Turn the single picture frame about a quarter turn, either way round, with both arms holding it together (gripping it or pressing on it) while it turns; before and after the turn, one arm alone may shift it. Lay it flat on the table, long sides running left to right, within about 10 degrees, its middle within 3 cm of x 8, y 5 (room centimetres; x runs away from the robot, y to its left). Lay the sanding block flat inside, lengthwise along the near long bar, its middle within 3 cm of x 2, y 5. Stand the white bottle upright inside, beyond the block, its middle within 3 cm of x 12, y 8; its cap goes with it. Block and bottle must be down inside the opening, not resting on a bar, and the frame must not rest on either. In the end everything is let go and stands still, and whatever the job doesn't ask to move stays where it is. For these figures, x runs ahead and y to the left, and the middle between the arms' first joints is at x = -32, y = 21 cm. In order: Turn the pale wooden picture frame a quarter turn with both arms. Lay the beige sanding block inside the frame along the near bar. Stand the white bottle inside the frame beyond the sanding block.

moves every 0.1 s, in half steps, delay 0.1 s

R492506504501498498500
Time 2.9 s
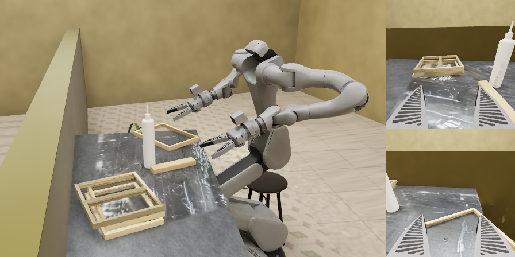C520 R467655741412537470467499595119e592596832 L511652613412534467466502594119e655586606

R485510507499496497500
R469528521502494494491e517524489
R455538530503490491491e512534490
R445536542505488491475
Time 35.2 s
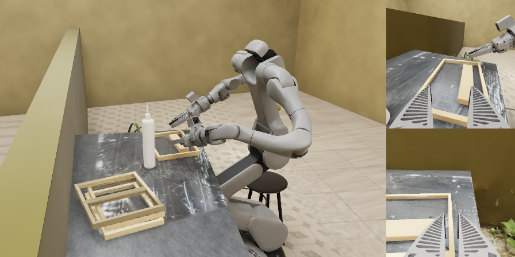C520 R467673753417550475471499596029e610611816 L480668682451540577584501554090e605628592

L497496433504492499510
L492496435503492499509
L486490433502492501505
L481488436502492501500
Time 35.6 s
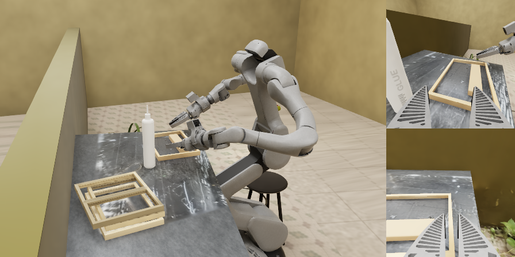C520 R467673753417550475471499596029e610611816 L478666668445538575581500559100e609625592

L476486438502492501500
L472482437503494503500
L465476438503494503500
L459474443501494503500e475486487
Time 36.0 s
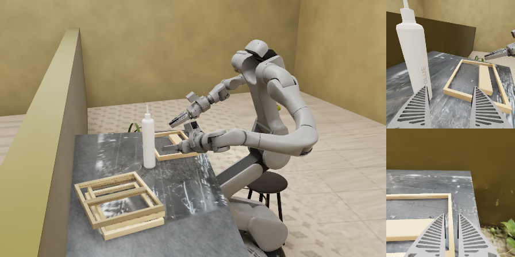C520 R467673753417550475471499596029e610611816 L473663655441536572577499563101e609624591

L461474450501496503500e472486488
L474482465
L475484474
L476486479501500503500
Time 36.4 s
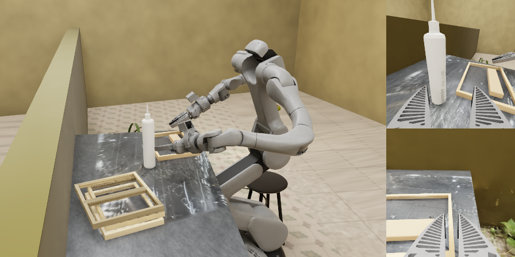C520 R467673753417550475471499596029e610611816 L467659646439535571576499565101e605622589

L475482476
L479486482
L482490485
L488494487499498502500
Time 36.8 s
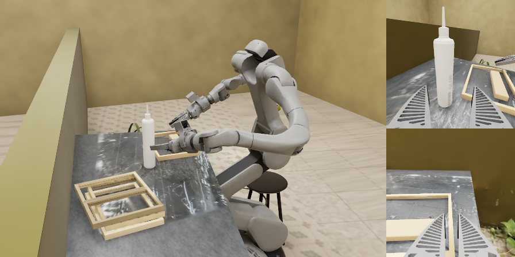C520 R467673753417550475471499596029e610611816 L462656643439534571576499565101e601622588

L490498488
L491500488
L491500490
L493500491
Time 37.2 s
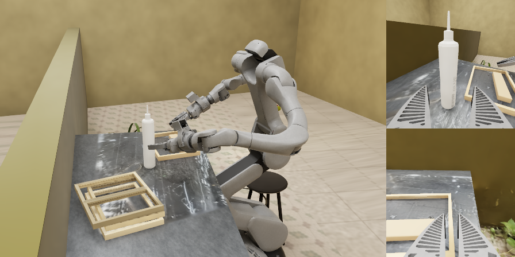C520 R467673753417550475471499596029e610611816 L460654641438533571575500566101e599622588

L493502491
L495504492
L498504495
L499504496
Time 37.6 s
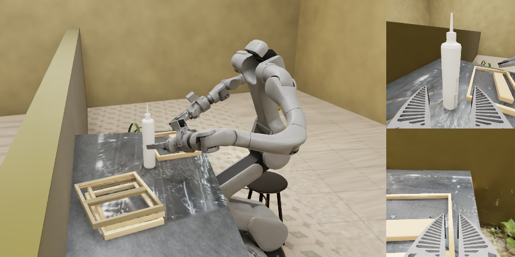C520 R467673753417550475471499596029e610611816 L459654640438533571575500566101e598621588

L501506498
L501508498
L501508498
L501508496
L501504498
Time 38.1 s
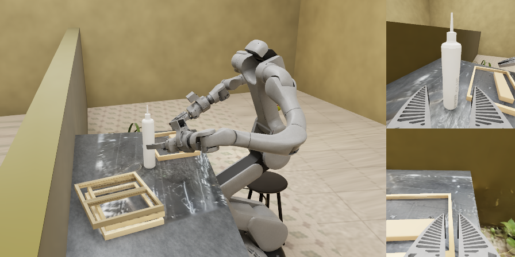C520 R467673753417550475471499596029e610611816 L459654640438533571575500566101e598621588

hold
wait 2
L490500511
L480500525
L462494540
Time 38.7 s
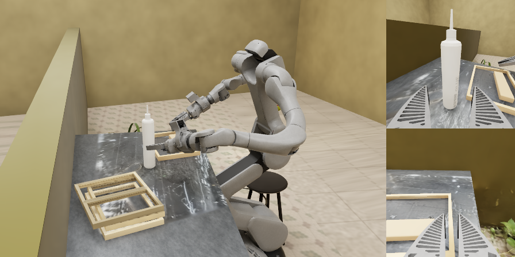C520 R467673753417550475471499596029e610611816 L458655641438534571575500566101e596622588

L452492551
L456488546
L457488542
L456490544
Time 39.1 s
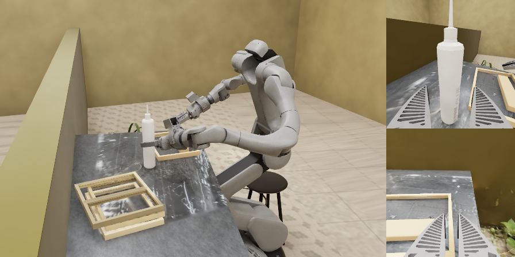C520 R467673753417550475471499596029e610611816 L451656650438534571575500566101e589625589

L472490526
L480490514501498503478
L482496515500498500478
L488498510500500500460
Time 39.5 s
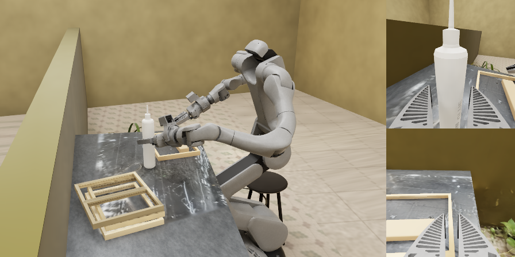C520 R467673753417550475471499596029e610611816 L445655656438534571575500566083e584627591

L493494502499500502460
L496496499500500500460
L498496499500500500460
L498496499499500502460
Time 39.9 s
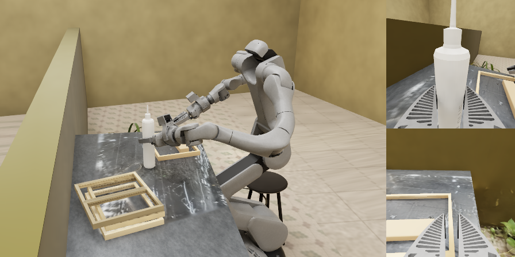C520 R467673753417550475471499596029e610611816 L444655657438534571575500566063e583627591

L498496499501500503460
L500478500
L500462500
L501448503
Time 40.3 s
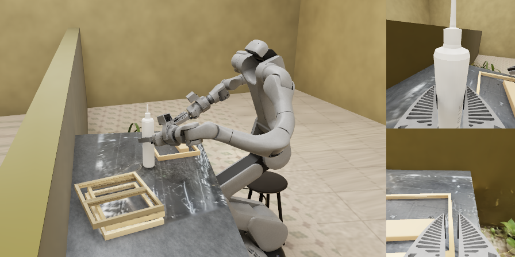C520 R467673753417550475471499596029e610611816 L444653656438534571575500566063e583627591

L499440502
L499462502
L500484500
L500494500
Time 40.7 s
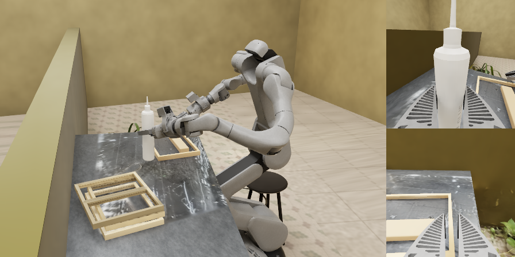C520 R467673753417550475471500596029e610611816 L444645657438533571575500566063e582624590

L499494502
L499494502
L499494502
hold
hold
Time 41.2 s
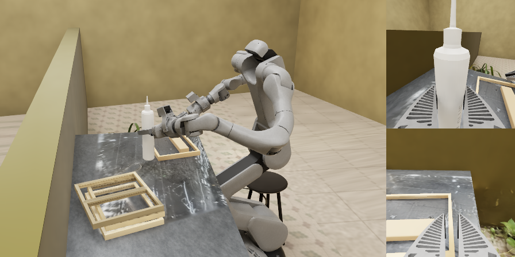C520 R467673753417550475471499596029e610611816 L444645657438533571575500566063e582624590

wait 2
L503500514
L508500526
L516502550
L519504566
